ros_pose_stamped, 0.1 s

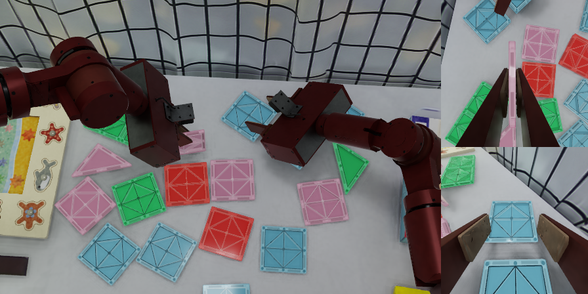R 612 -84 35, 44 63 -64, 82 -57 0, 55. L 540 52 78, 9 -40 -91, -97 -23 1, 6. Camera 149 -34 917, 41 2 -91, 6 -100 0
right_pose: {position: {x: 0.6124, y: -0.0836, z: 0.0352}, orientation: {x: -0.802, y: -0.422, z: -0.375, w: 0.196}}
right_gripper: {position: 0.0551}
left_pose: {position: {x: 0.5400, y: 0.0519, z: 0.0782}, orientation: {x: 0.769, y: -0.605, z: 0.161, w: 0.132}}
left_gripper: {position: 0.0059}

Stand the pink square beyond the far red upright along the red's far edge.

left_pose: {position: {x: 0.5386, y: 0.0542, z: 0.0784}, orientation: {x: 0.752, y: -0.626, z: 0.161, w: 0.132}}
left_gripper: {position: 0.0000}
